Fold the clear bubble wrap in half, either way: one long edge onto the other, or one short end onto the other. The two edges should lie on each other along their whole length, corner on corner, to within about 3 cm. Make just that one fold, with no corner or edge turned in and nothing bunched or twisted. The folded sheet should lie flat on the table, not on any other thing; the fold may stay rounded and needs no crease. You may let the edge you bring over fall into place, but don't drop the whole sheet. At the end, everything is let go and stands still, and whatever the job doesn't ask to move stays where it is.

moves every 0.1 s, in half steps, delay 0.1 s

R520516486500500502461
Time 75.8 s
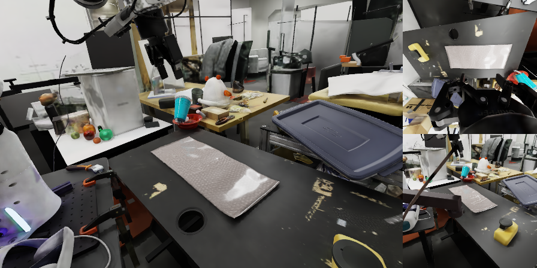C525 R479524384520598506443507582089e363430326

R542534473500500504461
R577564447497498506464
R610586429497498508474
R631604418495498509484
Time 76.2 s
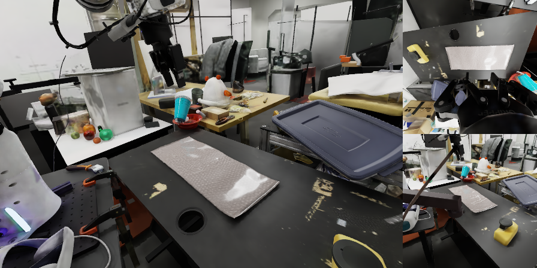C525 R483529380518598507443505582061e367430328

R643612417495498511494
R645618421495496511500
R644622429497496512500
R641626433497496512500
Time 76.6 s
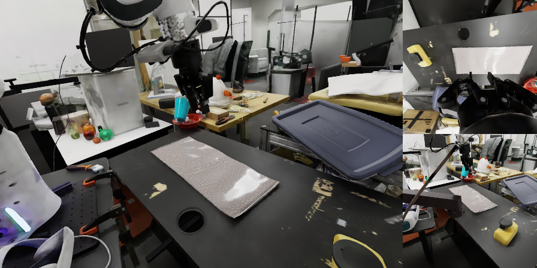C525 R499544367513599504442504581050e387429335

R639630435497496510500
R635636436497496510500
R629642438497496510500
R620652443497498510500
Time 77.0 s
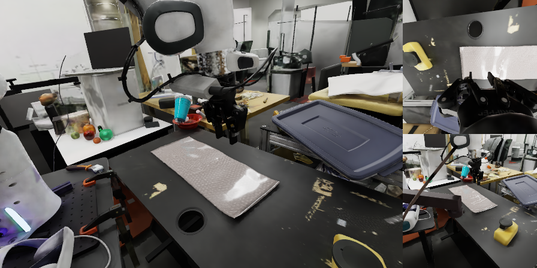C525 R515563357506600502441502581050e411435343

R613660448497498510500
R596650462497498508500
R580638476499496506500
R560592491
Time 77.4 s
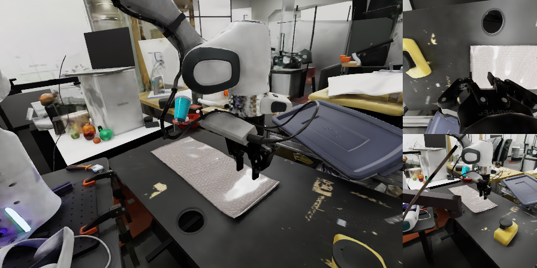C525 R526585348500600499441501581050e431448348

R544550502
R535514506
R527494509505500495500
R521488509505500495500
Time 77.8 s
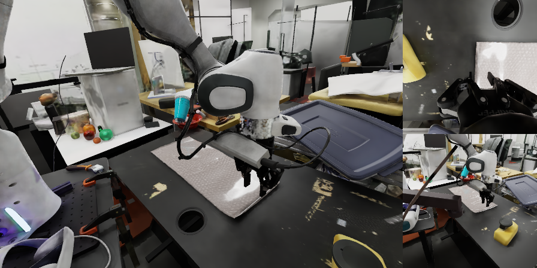C525 R531595347498600498440501580050e439456349

R515490506504500497500
R512494503
R506498501
hold
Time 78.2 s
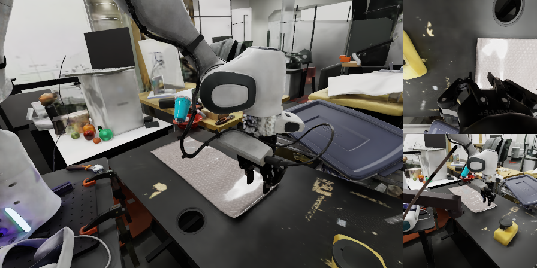C525 R533594348500600499440500580050e439456349

hold
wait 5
R502520500
R504540502
R504552502
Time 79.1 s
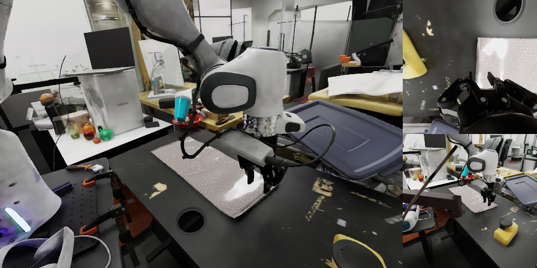C525 R533595348500600500440500580050e440457349

R506556501
R508550499
R510540499
R510530499
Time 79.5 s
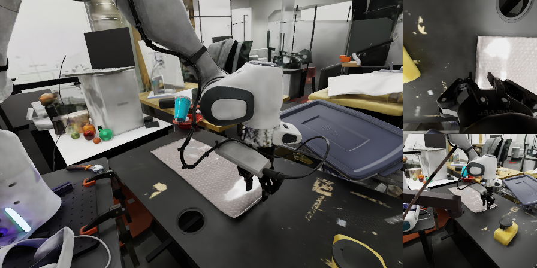C525 R532603348500600499440500580050e443460350

R510524499
R508514499
R508508499
R508504501502500500460
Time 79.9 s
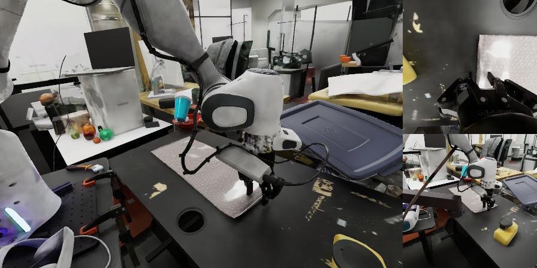C525 R533605348500600499440500580050e444462350

R506504501502500500460
R506504501502500500460
R502506496500500500463
R499508494500500502473
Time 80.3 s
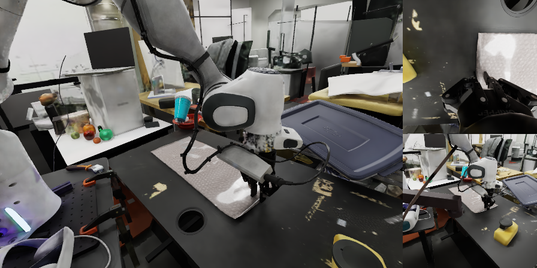C525 R534604349500600500440500580022e444462349

R499508496500500502483
R498506500500500502491
R498506502500500502491
R498506502500500502491
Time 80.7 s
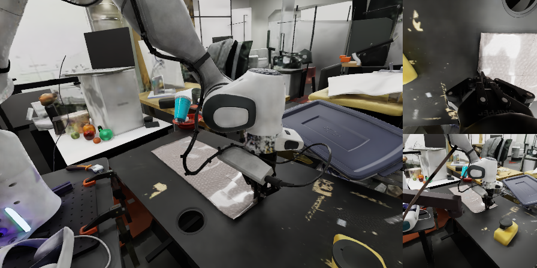C525 R534605348500600500440500580009e444462349

R498504502
R498504502
R498504502
R498504502
R498504502
R498504502
R498504502
R498504502
R498504502
R498504502
R498504502
R498504502
R498504502
R498504502
R498504502
R498504502
R498504502
R498480502
R500456500500498500491
R496416503
R493380507
R478336517
R464304528
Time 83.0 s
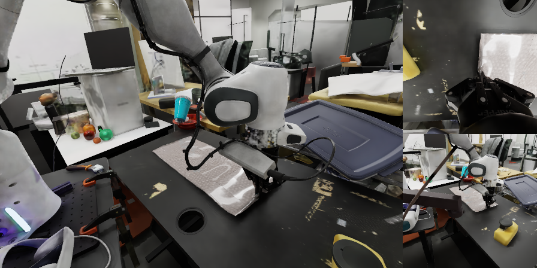C525 R535599349500600502440499580009e442460349

R442294541
R423298553
R403316566494502501491
R390334575494504501491
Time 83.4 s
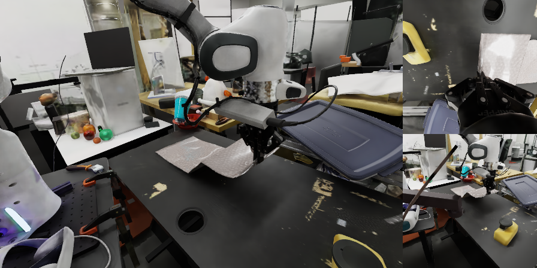C525 R534574357500600503438498579009e430448348

R378354585494504501491
R374370591496504501491
R369388596
R366402602
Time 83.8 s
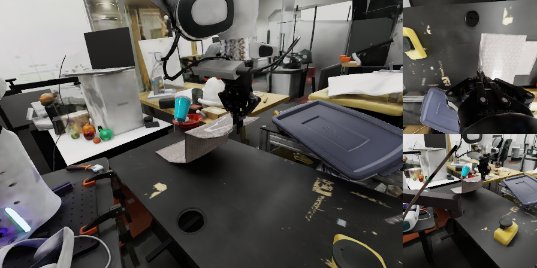C525 R522554373500600502438498578009e415438348

R364420606489504495491
R363436610483504490491
R363456612480504485491
R363472612478504483491
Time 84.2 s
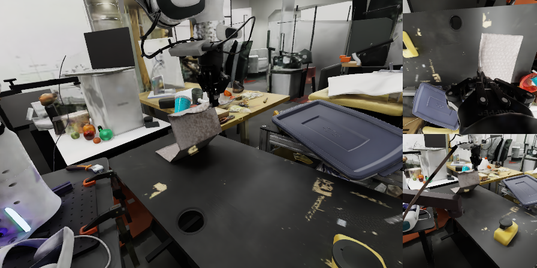C525 R506544393501600499438502578009e404433348

R368494606478504483491
R374510603478504481491
R385530598478504481491
R393544597478504481491
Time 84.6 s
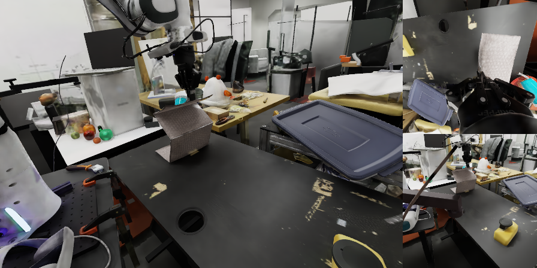C525 R487545414507599489438513577009e398432350

R403564595478504479491
R414582592478504479491
R426600588478504479491
R438612589478504479491
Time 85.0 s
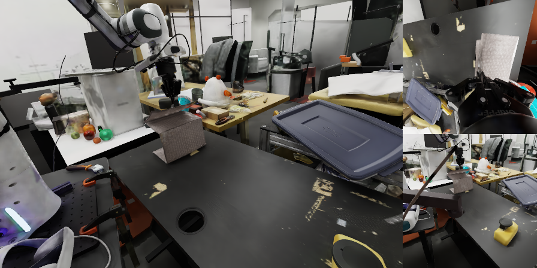C525 R470556430514597479439525575009e399434359

R451626583478504479491
R460636578479504477491
R474630561480504479491
R486620551482504480491
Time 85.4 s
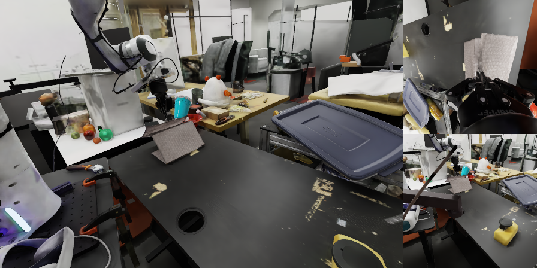C525 R459576442521593470442536573009e406442374

R500596534484504480491
R511574524486502480491
R518548516490502483491
R519530510492500483491
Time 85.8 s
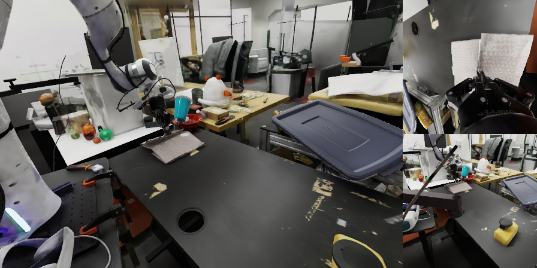C525 R455594447524590464444543570009e410453387

R519518508494500483491
R517514506494500485491
R518502504496500485491
R518494500496500487491
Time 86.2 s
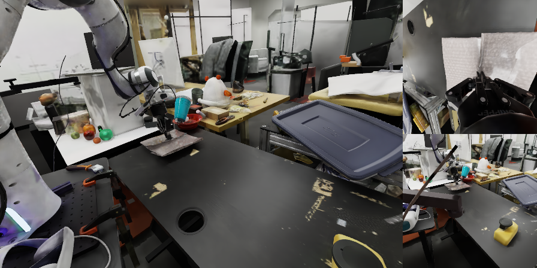C525 R455601449525589462445546570009e412459391

R519488496496500487491
R519484494496500487492
R519480494498500488491
R517480494498500488491
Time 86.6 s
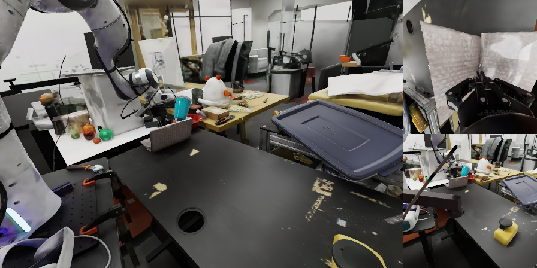C525 R455602449525589461445546569009e412460393

R513482496497500490491
R506482497499500492491
R502486498
R500488498
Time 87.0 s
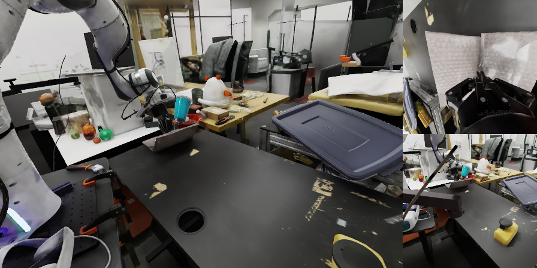C525 R457601449530587460447550569009e411460393

R500490496
R499494494
R497498494
R495500493
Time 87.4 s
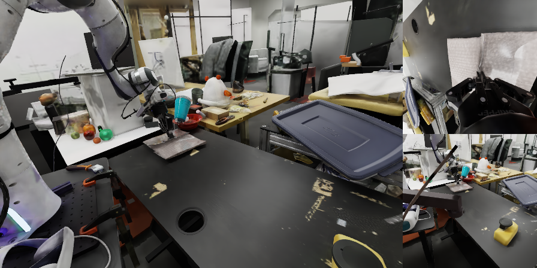C525 R457599449531586460448550569009e410459393

R495502495
R496502498
hold
hold
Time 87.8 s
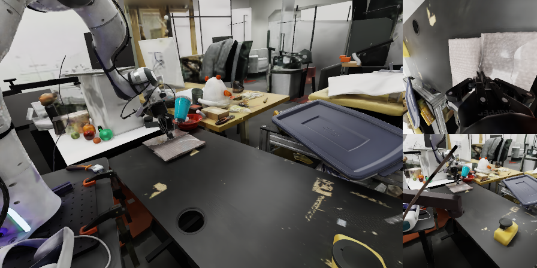C525 R457599449531586460448551569009e410459393

hold
hold
R500502502502500502521
R500502502502500502521
R500502502502500502521
